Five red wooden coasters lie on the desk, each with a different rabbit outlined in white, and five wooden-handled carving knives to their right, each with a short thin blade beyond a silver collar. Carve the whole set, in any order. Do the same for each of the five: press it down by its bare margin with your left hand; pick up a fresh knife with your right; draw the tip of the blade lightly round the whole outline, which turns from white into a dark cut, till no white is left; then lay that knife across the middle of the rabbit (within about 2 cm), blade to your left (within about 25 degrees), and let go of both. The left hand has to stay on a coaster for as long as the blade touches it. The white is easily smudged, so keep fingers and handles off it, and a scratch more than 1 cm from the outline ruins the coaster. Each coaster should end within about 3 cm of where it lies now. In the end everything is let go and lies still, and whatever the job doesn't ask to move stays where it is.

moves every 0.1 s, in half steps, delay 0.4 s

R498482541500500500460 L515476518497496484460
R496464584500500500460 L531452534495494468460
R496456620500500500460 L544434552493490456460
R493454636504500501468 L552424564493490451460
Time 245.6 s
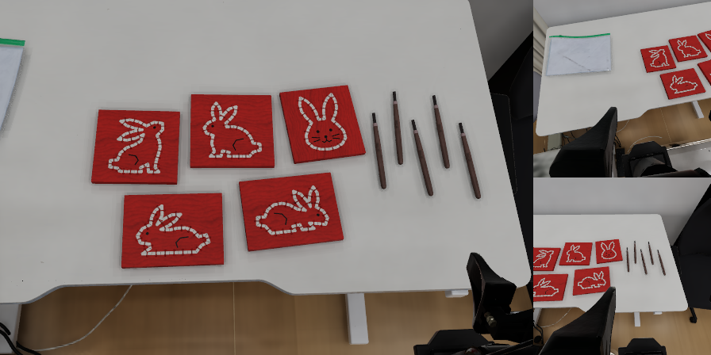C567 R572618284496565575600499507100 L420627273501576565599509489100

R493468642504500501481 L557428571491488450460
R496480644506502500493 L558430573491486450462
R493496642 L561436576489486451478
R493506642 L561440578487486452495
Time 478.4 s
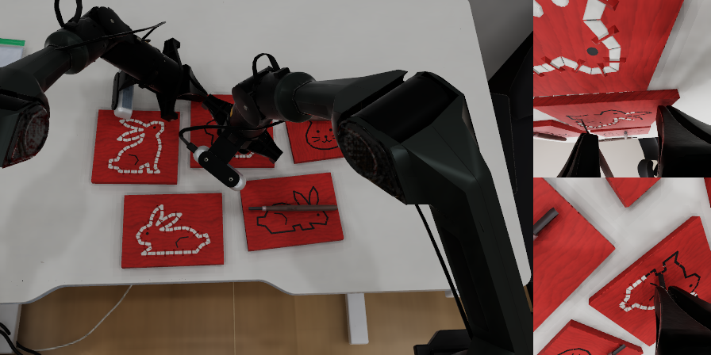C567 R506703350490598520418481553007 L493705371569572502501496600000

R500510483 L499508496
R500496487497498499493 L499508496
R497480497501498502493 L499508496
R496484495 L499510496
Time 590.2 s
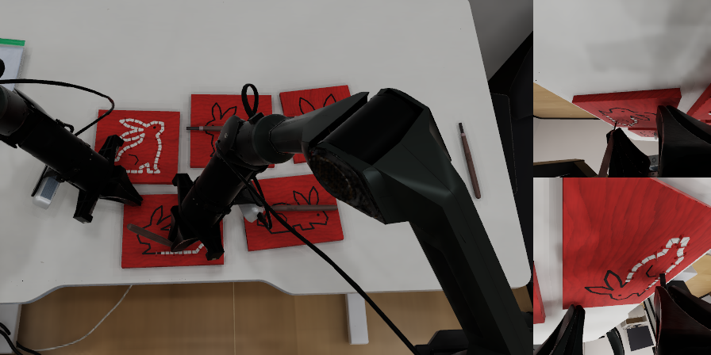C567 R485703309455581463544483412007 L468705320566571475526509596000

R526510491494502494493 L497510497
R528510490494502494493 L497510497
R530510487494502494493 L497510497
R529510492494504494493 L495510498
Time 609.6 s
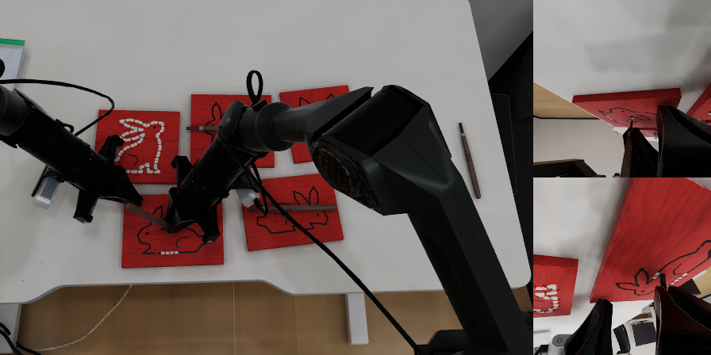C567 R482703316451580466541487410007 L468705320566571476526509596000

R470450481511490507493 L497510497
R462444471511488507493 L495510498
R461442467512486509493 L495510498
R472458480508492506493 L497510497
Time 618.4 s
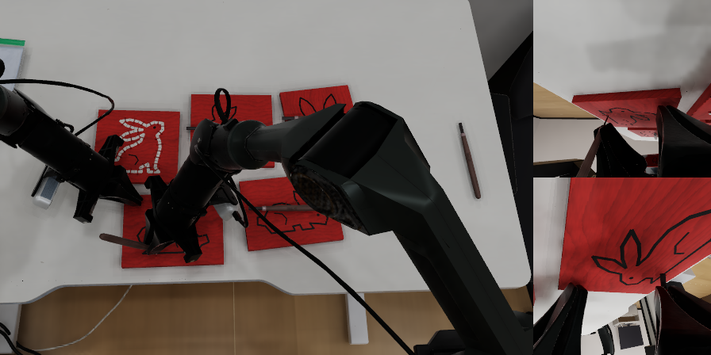C567 R475703308454581463551490415007 L468705320566571476526509596000

R495470498 L495510498
R495470498 L495510498
R493468498 L497510497
R493472498 L497510499
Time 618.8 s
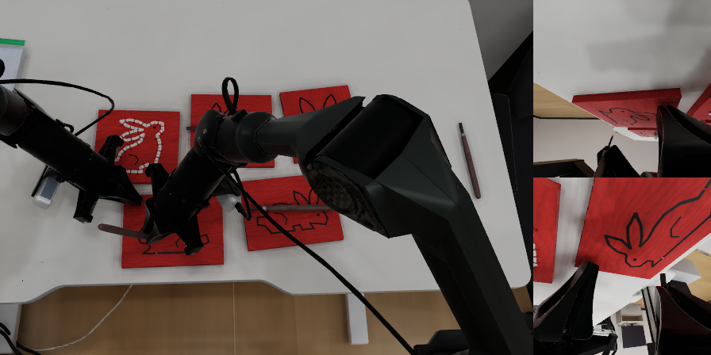C567 R475696310452581467550494413007 L468705320566571476526509596000

R497482497 L497510497
R500492494 L495510498
R500498494 L495510498
R501500496 L497510497
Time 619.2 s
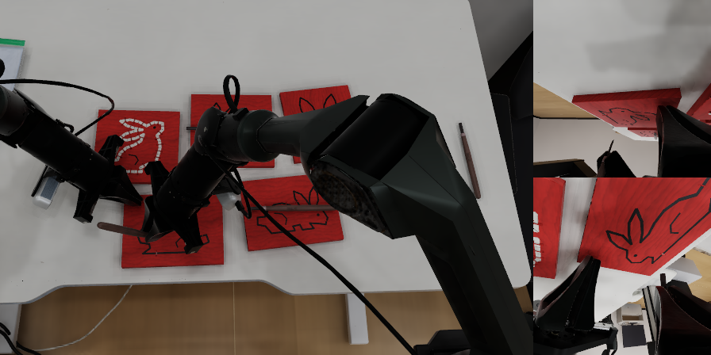C567 R475694311451581468550496413007 L468705320566571476526509596000

L497510497
L495510498
L495510498
R503520490496498495493 L495510498
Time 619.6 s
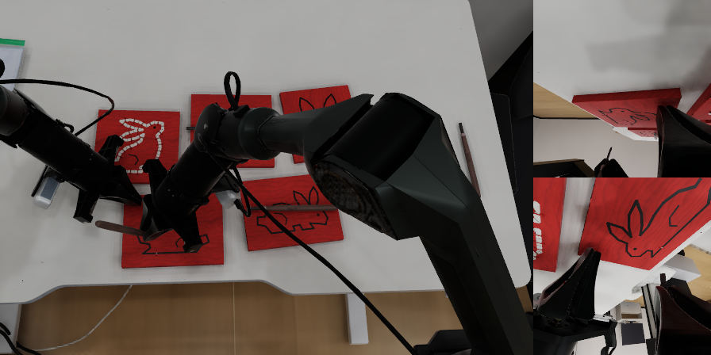C567 R475692310451581467550496414007 L468705320566571476526509596000

R507534483494498494493 L497510497
R507544478491498493493 L497510497
R506542481493496492493 L495510498
R500534487496498495493 L495510498
R498528494 L497510497
R497524497 L497510497
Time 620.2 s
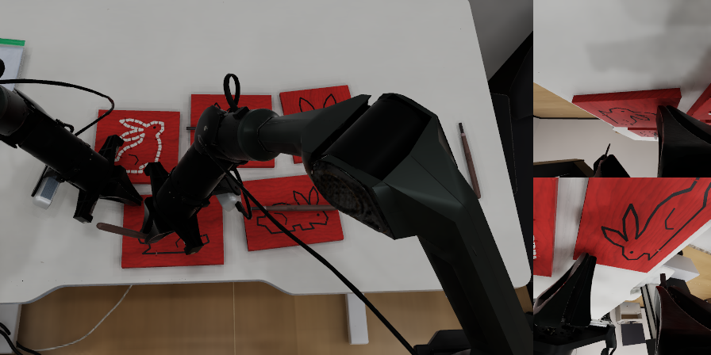C567 R476695309452581466550493414007 L468705320566571476526509596000

R496522501 L495510498
R492522503 L495510498
R491524505 L497510497
R491522505 L497510497
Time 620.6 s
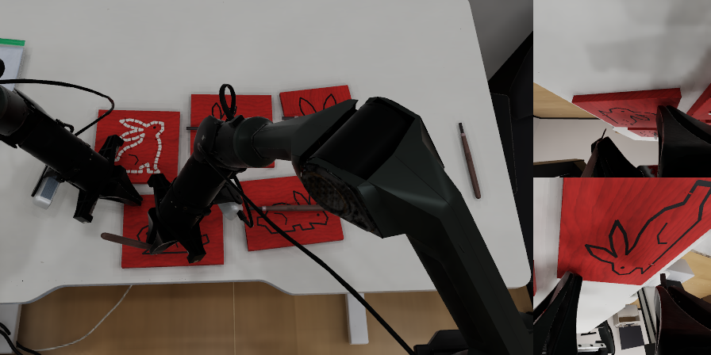C567 R477699307455581463550488414007 L468705320566571476526509596000

R491520505 L495510498
R491518505503500501493 L495510498
R489514506 L497510497
R489512506 L497510497
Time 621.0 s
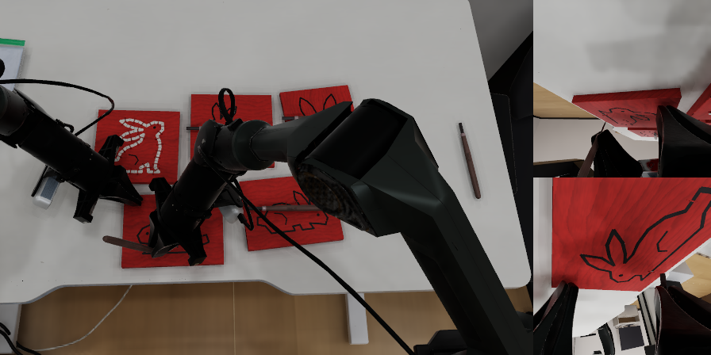C567 R477702306455581462550487414007 L468705320566571476526509596000

R489510504 L495510498
R491508503503498501493 L495510498
R490508501 L497510497
R492508503 L497510497
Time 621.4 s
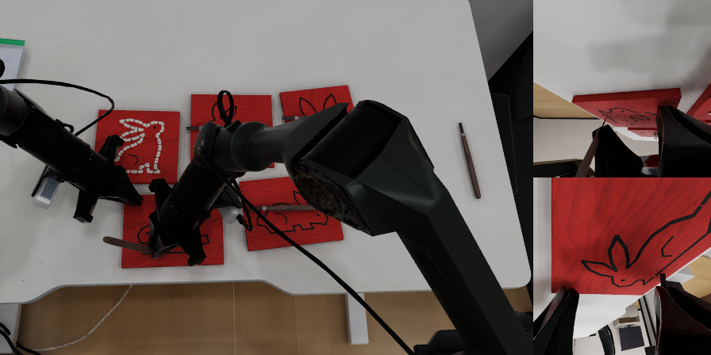C567 R477703306455581462550488414007 L468705320566571476526509596000

R496510499 L495510498
R497510499 L495510498
R497510499 L497510497
R498508501 L495510498
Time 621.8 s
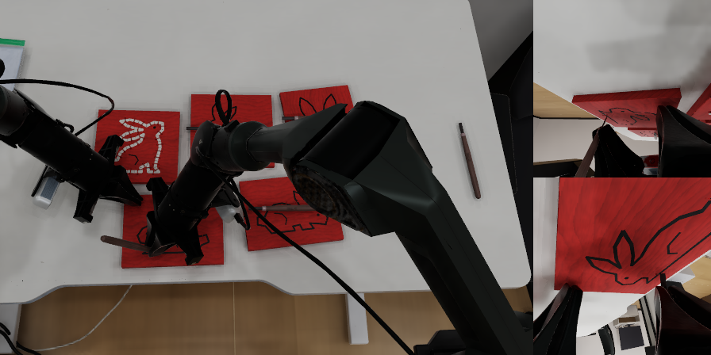C567 R476703307455581462551489415007 L468705320566571476526509596000

R498506501 L497510497
R500506500 L495510498
R501506502 L495510498
R500506500 L497510497
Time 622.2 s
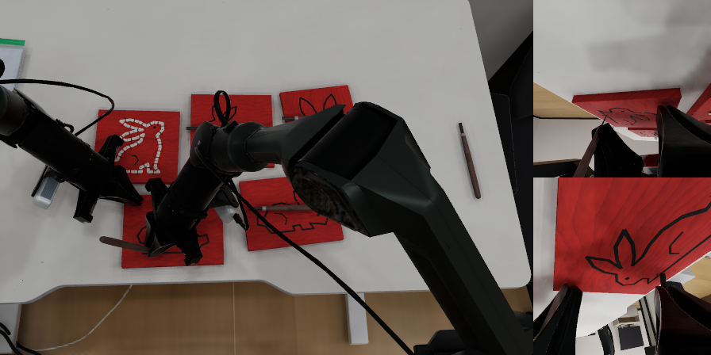C567 R475703307455581462551489415007 L468705320566571476526509596000

R501506502 L497510497
R503504501 L495510498
R503504501 L495510498
R503504501 L497510497
R503504501 L495510498
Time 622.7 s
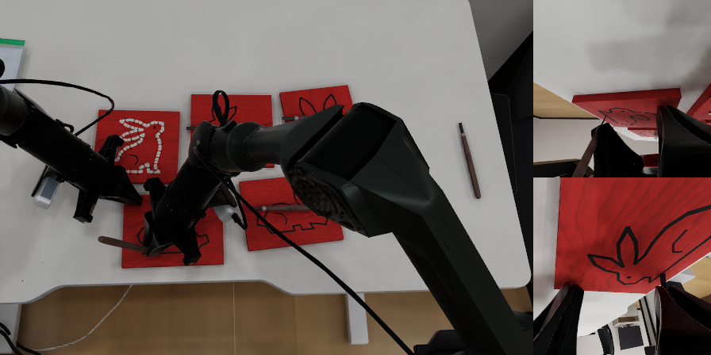C567 R475703307455581462551489415007 L468705320566571476526509596000

R502504499 L495510498
L497510497
L497510497
R502490499 L495510498
R501476497 L495510498
R501454497 L497510497
R502434499 L497510497
R497402503505494507493 L495510498
R491378505508488512494 L495510498
R505398507517476507494 L497510497
R522430509523470500494 L497510497
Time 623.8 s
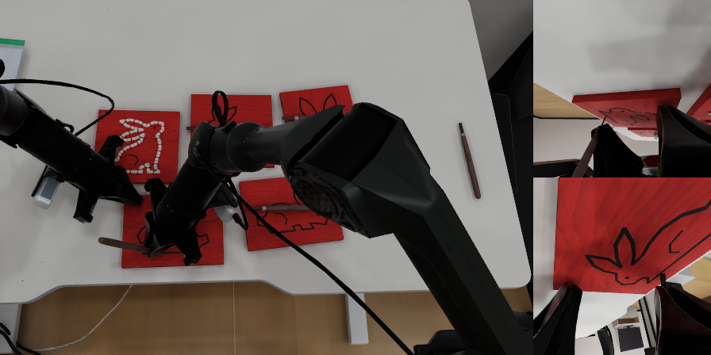C567 R476702307456582463551489415007 L468705320566571476526509596000

R536462513528466494493 L497510497
R541478515529466492494 L495510498
R540484524533466491493 L495510498
R537484532535464492493 L497510497
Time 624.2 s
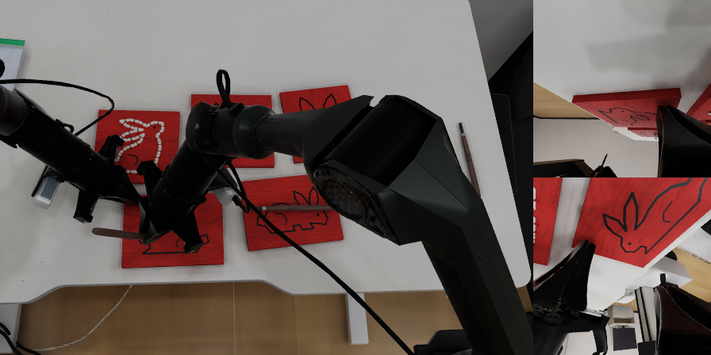C567 R475690309456583466557497418007 L468705320566571476526509596000

R534482537535464492493 L495510498
R533482539535464492494 L495510498
R529482541535464492493 L497510497
R527482541536462494494 L497510497
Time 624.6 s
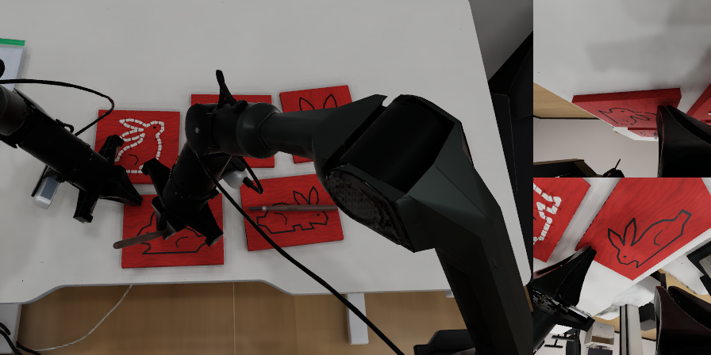C567 R482689311468590472572504430007 L468705320566571476526509596000

R522482545536462494493 L497510497
R519480546536462494494 L495510498
R513478548535462496493 L495510498
R510478547535462496493 L495510498
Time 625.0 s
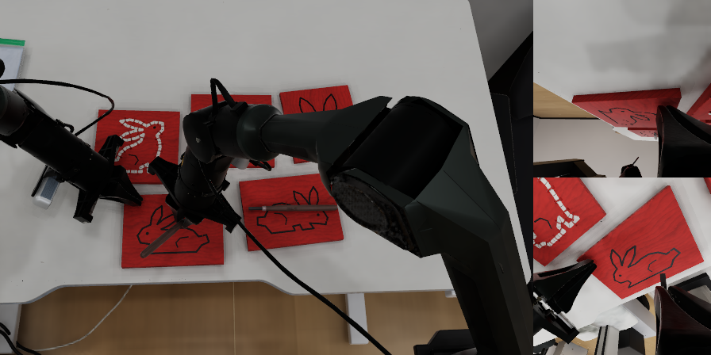C567 R487690316479596483585509447007 L468705320566571476526509596000

R506476547533462497493 L497510497
R501474546534462499493 L497510497
R497470546534460499493 L495510498
R493468545534458499493 L495510498
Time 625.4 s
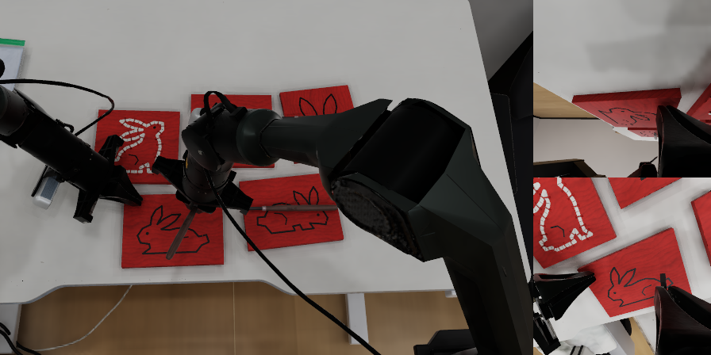C567 R490691322485599496594513468007 L468705320566571476526509596000

R485468541532458501493 L497510497
R481468536530458502493 L497510497
R476468530529456503493 L497510497
R473468525527454503494 L495510498
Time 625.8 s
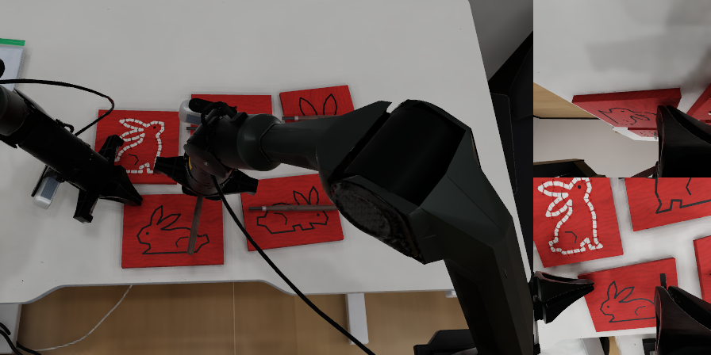C567 R491691328487599509599513491007 L468705320566571476526509596000

R471468519524454502493 L495510498
R469470515524454502493 L497510497
R469470509522454503494 L497510497
R470472504522452503493 L495510498
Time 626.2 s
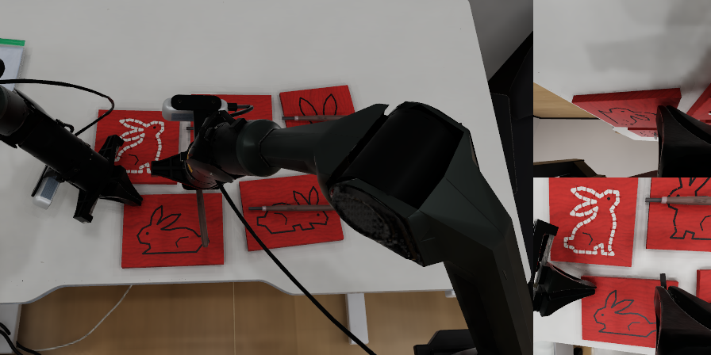C567 R489690332484597520598513516007 L468705320566571476526509596000

R468474501520452502493 L495510498
R468474499520452502494 L497510497
R467474497520452502494 L497510497
R470478494520452502493 L497510497
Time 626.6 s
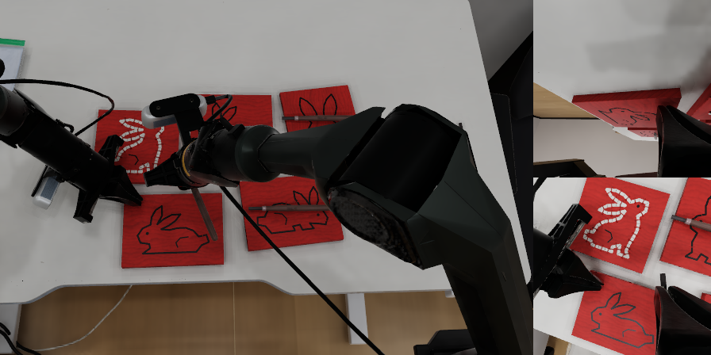C567 R485689332478594525590510542007 L468705320566571476526509596000

R469478492520452502494 L495510498
R469480492522454501494 L495510498
R469480492522454503493 L497510497
R471482489522454503494 L497510497
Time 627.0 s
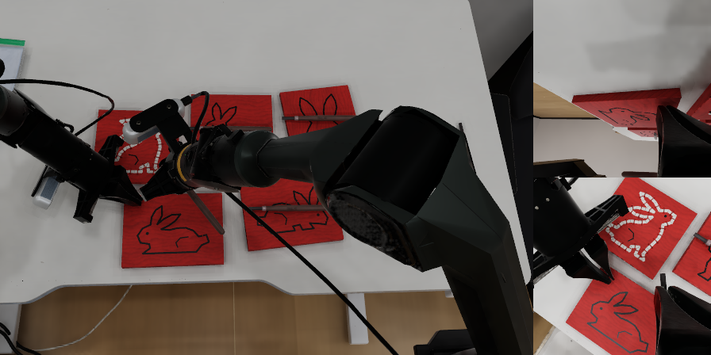C567 R480689331471592526576506565007 L468705320566571476526509596000

R471482489522454503493 L497510497
R470482487524454502494 L495510498
R469482485524454502493 L495510498
R469482483525454504494 L497510497
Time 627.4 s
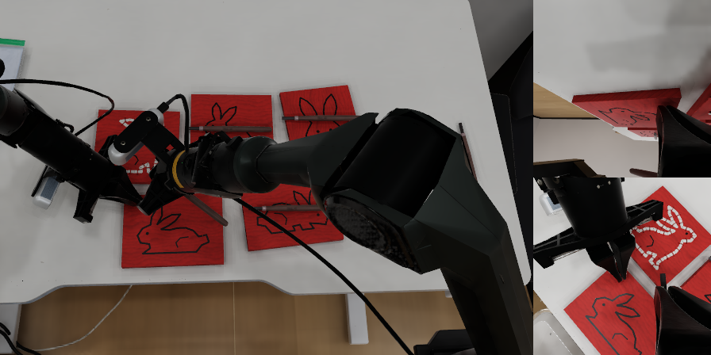C567 R476688328464589527557499582007 L468705320566571476526509596000

R469480479523456505494 L497510497
R469480477522456507493 L495510498
R469498466517456507494 L495510498
R470516458513452506493 L497510497
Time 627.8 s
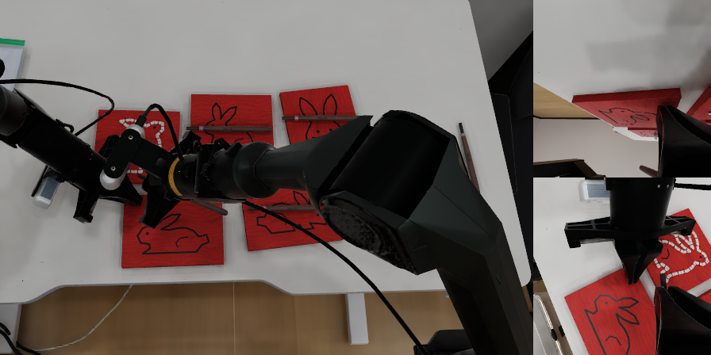C567 R472688325456586525533489594007 L468705320566571476526509596000

R483532453505462502493 L497510497
R493536456500472500493 L495510498
R496520472498486501494 L497510497
R498510482498494501494 L495510498
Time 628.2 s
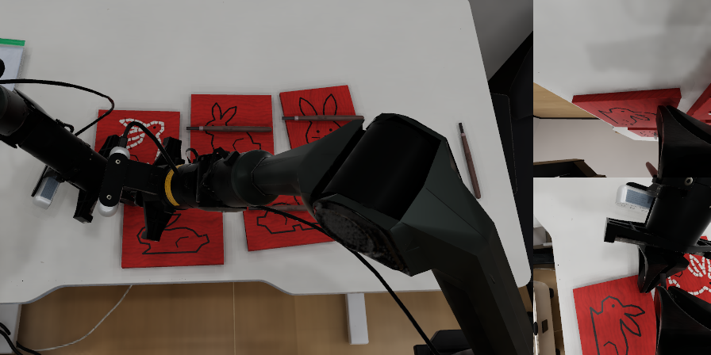C567 R468690320448583521510481598007 L468705320566571476526509596000

R499504485 L495510498
R499500490498498501493 L497510497
R498496494 L497510497
R496500501 L495510498
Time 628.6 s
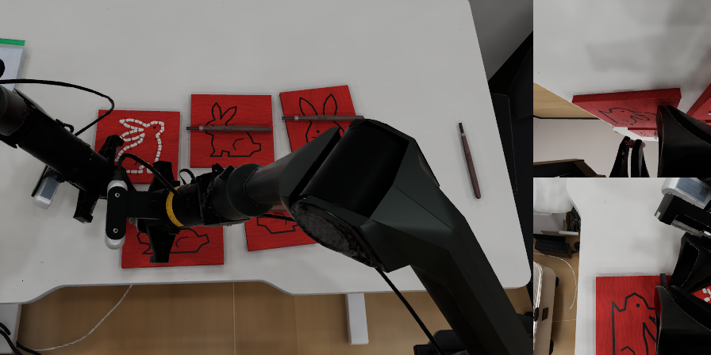C567 R468698313447584513494481598007 L468705320566571476526509596000

R495504504 L495510498
R494504506 L497510497
R491496510 L497510497
R488492513504502505493 L495510498
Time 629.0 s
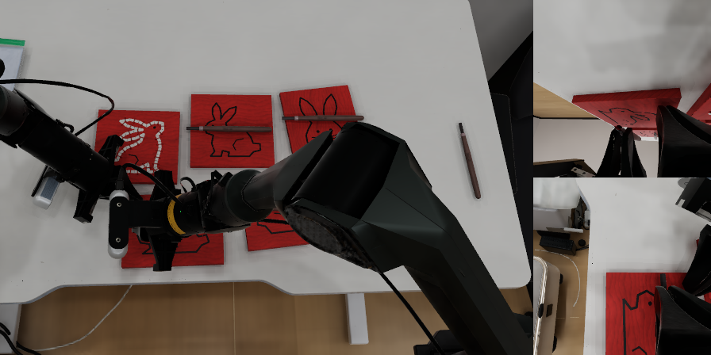C567 R469701311448585510492483598007 L468705320566571476526509596000

R486492514505502507494 L495510498
R484490514505502507493 L497510497
R486490514504502505493 L497510497
R487494511 L495510498
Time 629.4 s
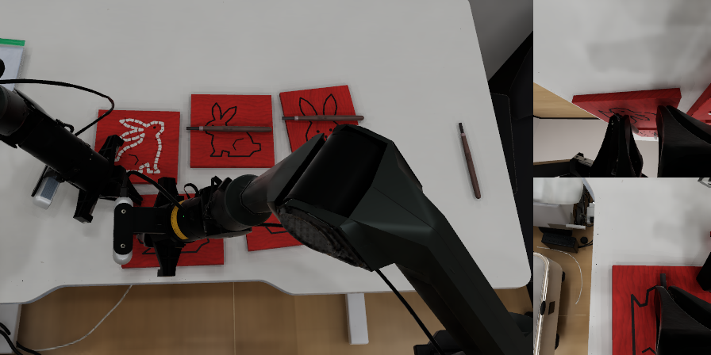C567 R470705309449585509491484598007 L468705320566571476526509596000

R489492510 L495510498
R491492510 L497510497
R493492509 L497510497
R494492506 L495510498
